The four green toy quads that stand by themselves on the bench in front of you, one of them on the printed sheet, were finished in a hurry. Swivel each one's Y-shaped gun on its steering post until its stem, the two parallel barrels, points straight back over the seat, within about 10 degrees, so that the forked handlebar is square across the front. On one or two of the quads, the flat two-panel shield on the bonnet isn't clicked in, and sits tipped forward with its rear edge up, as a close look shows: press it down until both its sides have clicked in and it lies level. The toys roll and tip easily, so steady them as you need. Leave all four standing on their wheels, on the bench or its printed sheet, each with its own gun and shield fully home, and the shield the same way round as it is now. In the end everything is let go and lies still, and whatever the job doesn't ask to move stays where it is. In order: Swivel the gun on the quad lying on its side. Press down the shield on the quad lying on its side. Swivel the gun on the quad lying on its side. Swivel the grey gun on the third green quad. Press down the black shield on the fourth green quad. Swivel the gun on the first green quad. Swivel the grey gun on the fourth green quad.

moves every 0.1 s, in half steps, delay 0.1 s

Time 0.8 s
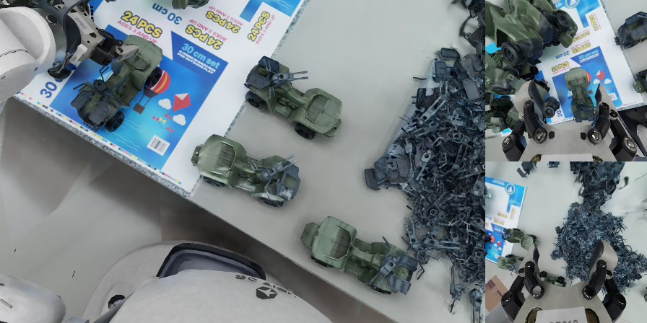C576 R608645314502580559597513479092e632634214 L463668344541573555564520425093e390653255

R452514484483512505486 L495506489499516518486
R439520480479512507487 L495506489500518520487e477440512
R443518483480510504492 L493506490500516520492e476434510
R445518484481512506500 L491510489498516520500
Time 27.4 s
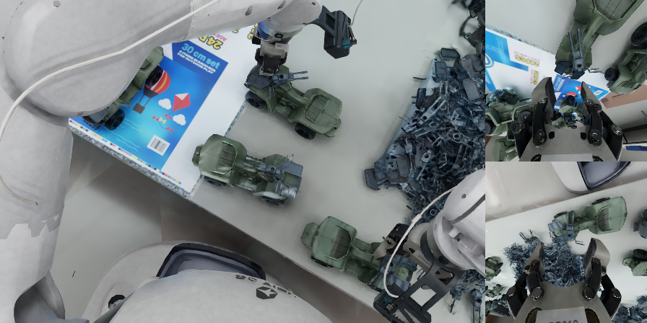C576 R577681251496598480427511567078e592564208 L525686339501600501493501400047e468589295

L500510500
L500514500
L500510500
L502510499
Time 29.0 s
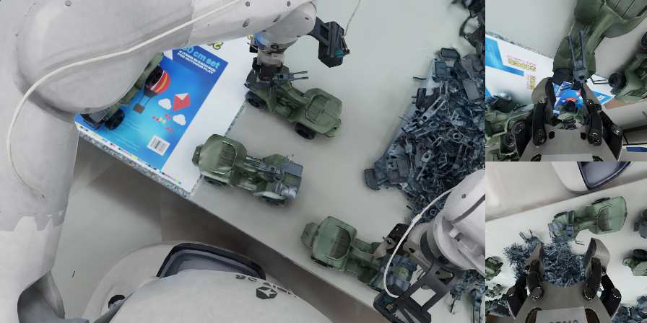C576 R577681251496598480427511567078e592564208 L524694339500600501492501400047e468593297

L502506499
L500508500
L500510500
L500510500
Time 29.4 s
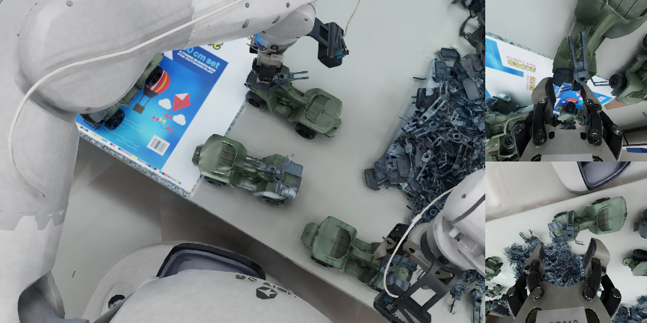C576 R577681251496598480427511567078e592564208 L525695339501600501493501400047e468594298

L500510500
L502508499
L501510497
L501512497
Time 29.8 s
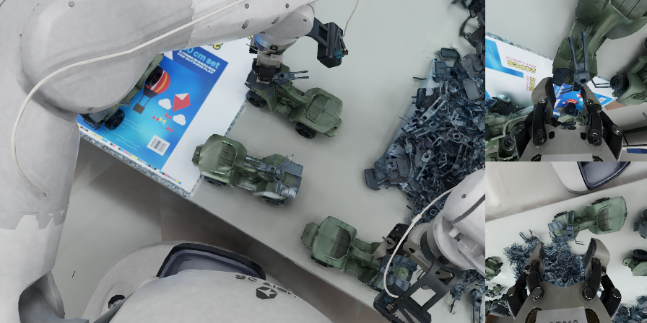C576 R577681251496598480427511567078e592564208 L525695339501600501493501400047e468595298

L499514498
L500500500
L500500500500500500500
hold
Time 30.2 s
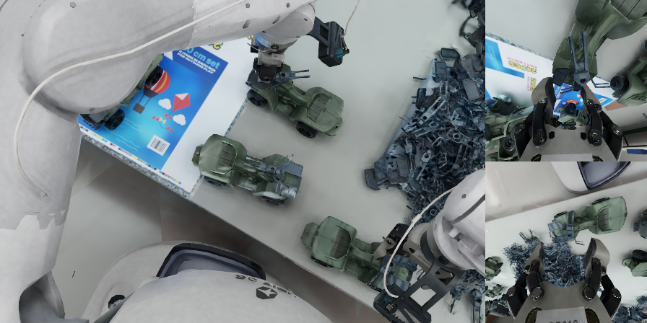C576 R577681251496598480427511567078e592564208 L525695339501600501493501400047e468595298

hold
hold
hold
L499480498
L500458500
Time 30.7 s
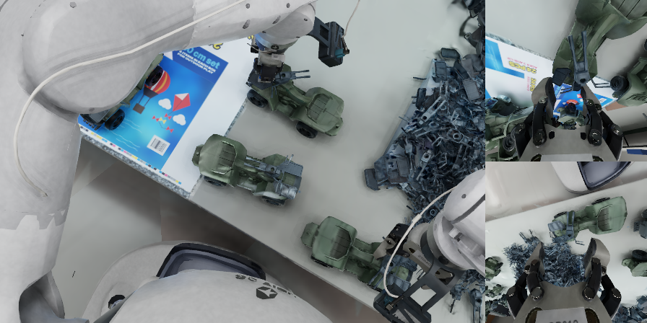C576 R577681251496598480427511567078e592564208 L525694339501600501493501400047e468594297

L503444501
L503442501
L520448491499488509516
L536454482498476520516
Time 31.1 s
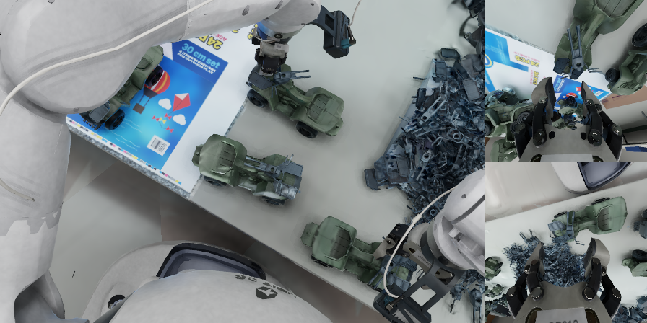C576 R577681251496598480427511567078e592564208 L525684339498600500498500400052e469591296

L542476482499482518526e564522486
L533494490500490511518
L523502492499492507511
L520502491500494504500
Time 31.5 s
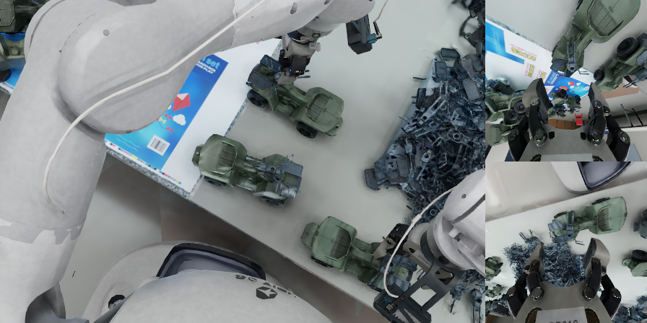C576 R577681251496598480427511567078e592564208 L531681336488599498508499400078e478593293

L515502494502494504500
L513500494500494504500
L513500494500496504500e529504486
L515502494500496504500e529504486
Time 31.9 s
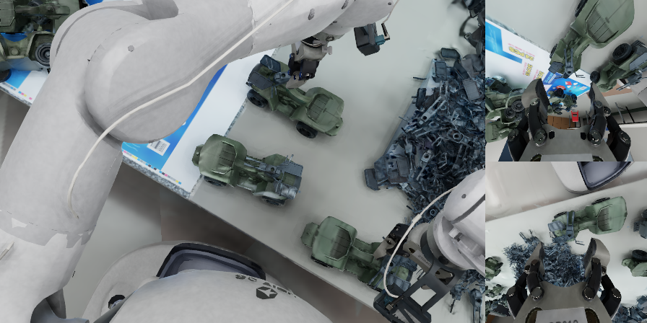C576 R577681251496598480427511567078e592564208 L534681334485599497513499401078e482596292

L508500499502496506500
L506500499
hold
hold
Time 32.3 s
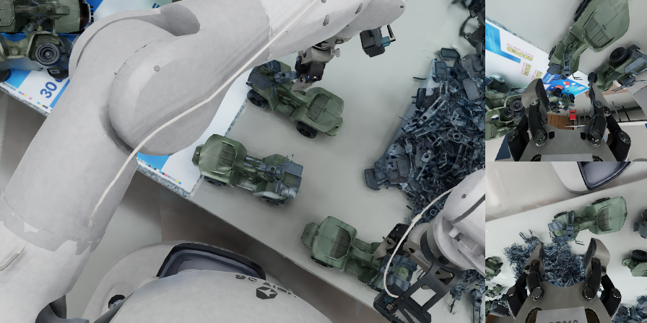C576 R577681251496598480427511567078e592564208 L535681334483598497514500401078e486597290

hold
R478510483500502500473 L519510503500500500473
R456520464502504499473 L535520507500498500473
R453522457500502500482e457482501 L539526505499498498482
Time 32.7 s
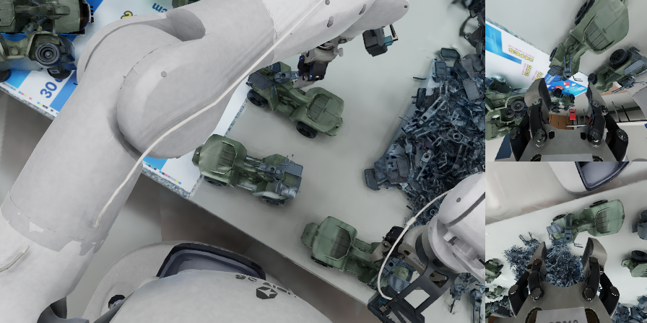C576 R573683248495598481429510569055e591563209 L538683335482598497515500401055e488601290

R474530474500498500488e460490519 L523532503499500498488
R499538492501498497491 L507538501500500500491
R500532496497500499495 L500534500500500500495
R500522496 L502524499
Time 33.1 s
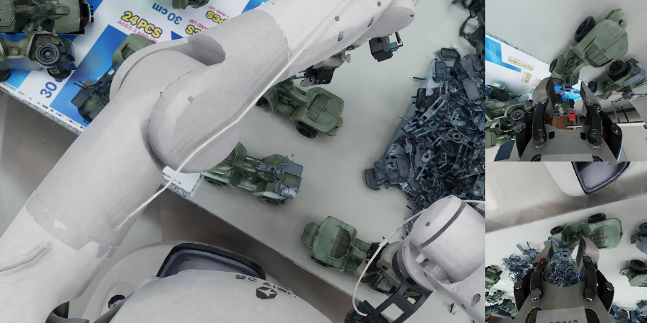C576 R570689245495598481428510569044e587562212 L541689335483598497515500401044e492608289

R501510502500500500460 L501510502500500500460
R501504502500500500460 L502504499500500500460
R501502502500500500469 L500500500502500499470
R501500502500500500487 L500500500502500499487
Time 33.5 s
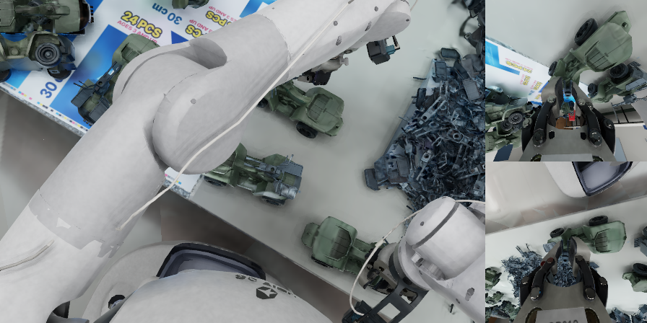C576 R570690245495598480428510569014e587563214 L541691335483599497516500401014e493609289

R501500502502500499487 L498500501500500500487
R501500502502500499487 L499500503500500500487
R497502503500516500490 L500502496500518500490
R492502508500532500490 L502502490500534500490
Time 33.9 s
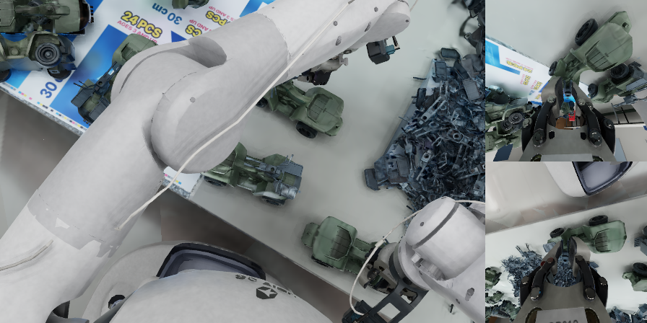C576 R569690245494598481432510572014e586563215 L541691335483599499510500401014e492608289

R495502509500536500490 L499502487500538500490
R497502508500534500490 L499502487500538500490
R499502507499536498490 L496502486498538501490
R499502509499536498490 L496500486498538501490
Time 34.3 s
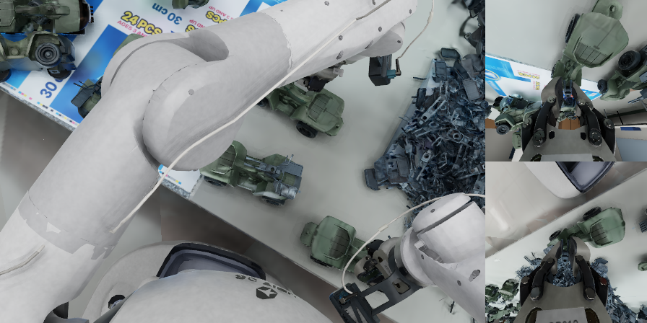C576 R567690248489598484453509588014e584562215 L541691333483599503482500402014e490602289

R499502509499536498490 L494500487500538500490
R499502509499536498490 L494500485500540500490e471484514
R501502508499534498490 L492500486498540501490e466492521
R501502508499534498490 L502502480495538498490
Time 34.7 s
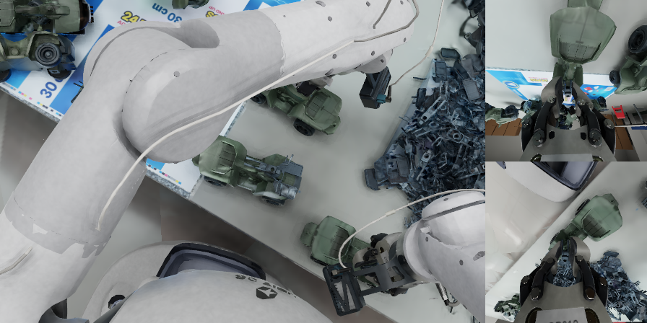C576 R566690250485598487478510597014e579561216 L540691331484598509454501411014e487598290

R504502509499536498490 L502502484497522499490
R504500509499536498490 L501500491
R506500508499536498490 Le489508509
R506502508500536500490 Le488510512
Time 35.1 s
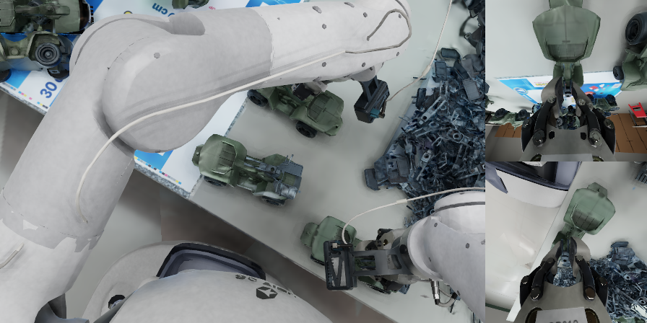C576 R566690252482598491505510599014e574561217 L540691330485598510446500416014e485597291

R506502508500534500490
R506502508499534498490
R506502504501522497490
R508502503501520497490e501498497
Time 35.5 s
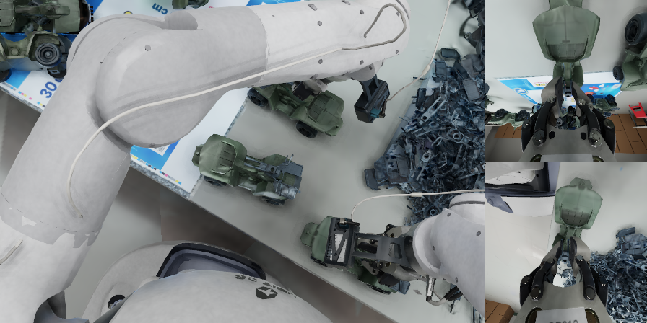C576 R566690255480598496527510596014e571560218 L540691330485598510446500416014e484599292

R507502506499530498490e499500498
R504500505499520498490 Le489512509
Le489510509
hold
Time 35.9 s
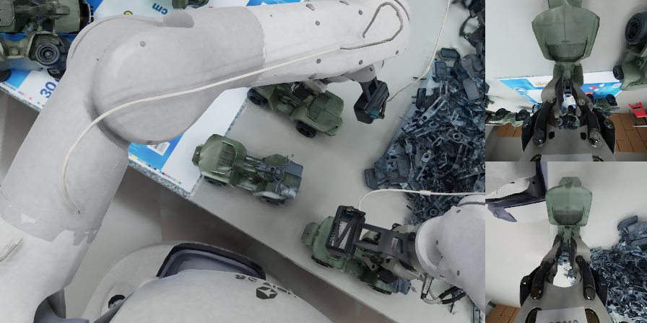C576 R567690256481598498539510591014e570560218 L540691330485598510446500416014e483599293

hold
hold
hold
hold
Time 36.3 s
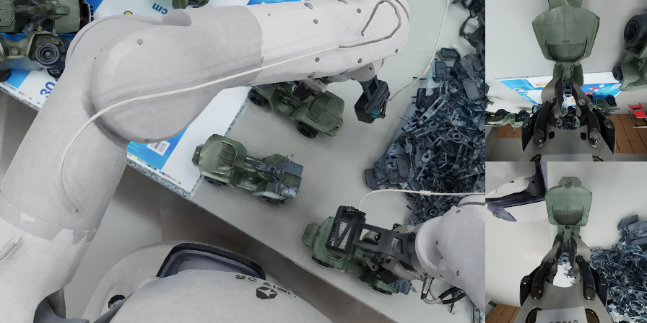C576 R567690256481598498539509591014e570560218 L540691329485598509446500416014e483600293

hold
hold
hold
R499500498500500500530 L498500501500500500530
R499500498500500500530 L498500501500500500530
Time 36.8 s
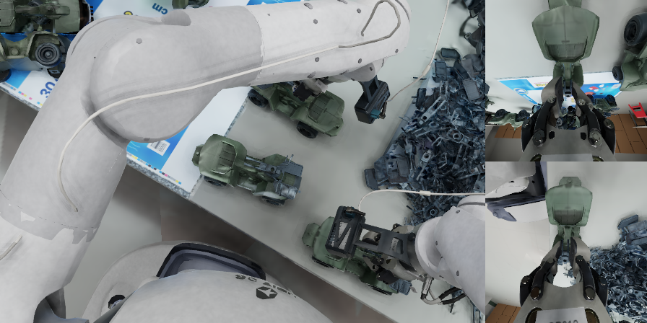C576 R567690255481598498539510591019e570560218 L540691329485598509446500416019e483600293

R500500500501500502524 L500500500500500500524
R501500502501500502507 L501498502500500500507
hold
hold
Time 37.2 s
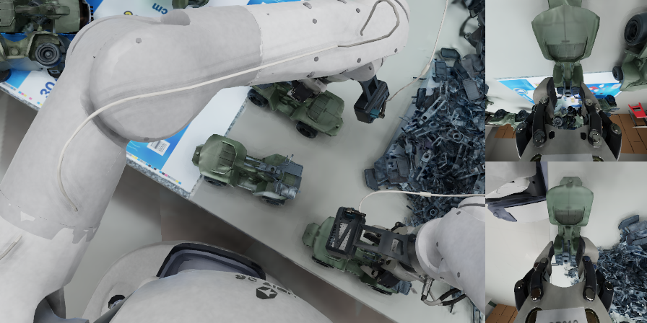C576 R567691255480598498539510591042e570560217 L540691330485599509446500416043e482599293

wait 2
R500474500500500500508 L500472500500500500508
R500450500500500500508 L500446500500500500508
R513428505502502499515 L492424497502500499514
R525420507502500499511 L480418489502500499511
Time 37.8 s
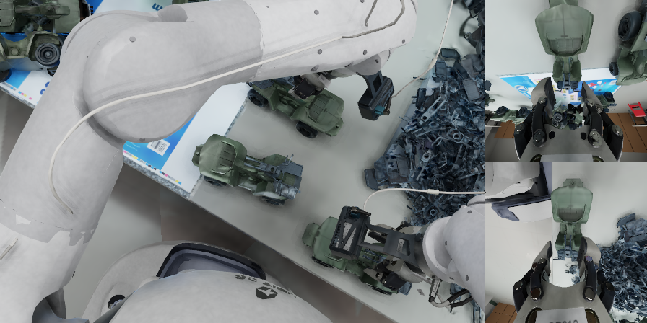C576 R568682254480598497539511591053e570558210 L539682329485598509446499416053e480594292

R542422510504500498516e530490428 L470420480502500499516
R551428508504502498511e543496433 L460426474502500499511
R558432508503502501516 L453432468502500499516e438440492
R564436507502500499511 L450434465502500499511
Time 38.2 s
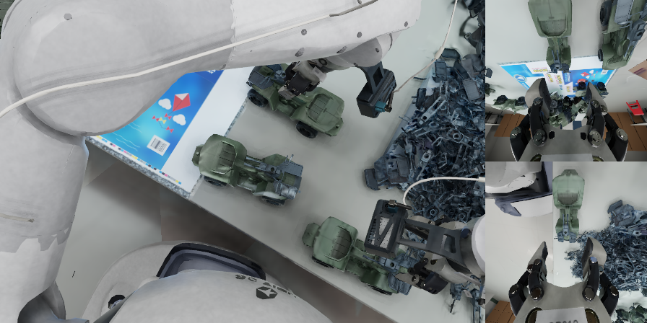C576 R577667255480598497539511591072e577558197 L531668323485598509446500416072e472583291

R540462507502502499507 L471462478499500498506
R505482507504500505500e559520470 L491486493
R495494504
hold
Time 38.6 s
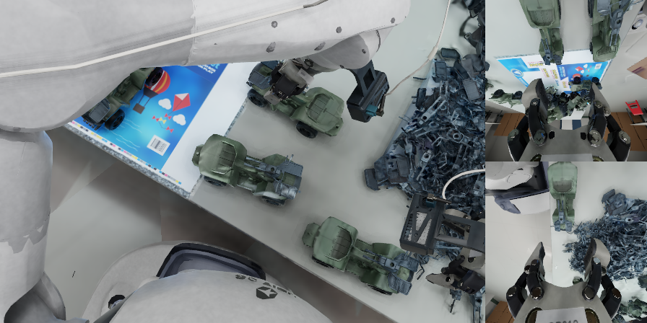C576 R582663256480598498540510591078e588560190 L528663320486599509446500416078e466578290

hold
hold
hold
hold
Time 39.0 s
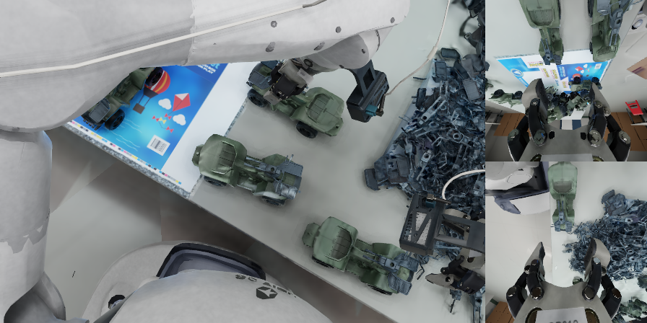C576 R582663256480598498540510591078e588560190 L528663320486599509446500416078e466578290

hold
hold
hold
hold
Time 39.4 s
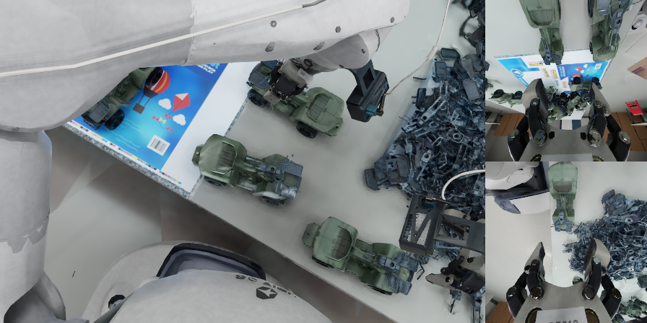C576 R582663256480598498540510591078e588560190 L528663320486599509446500416078e466578290

hold
hold
hold
hold
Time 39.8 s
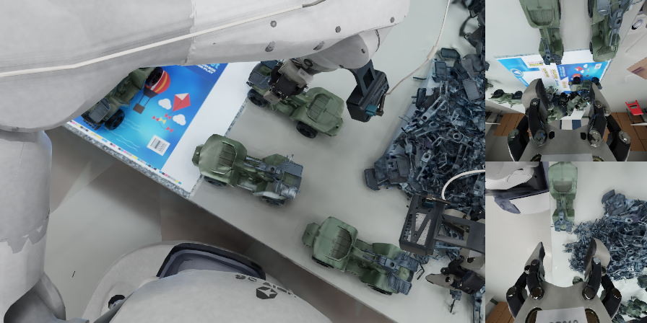C576 R582663256480598498540510591078e588560190 L528663320486599509446500416078e466578290

done
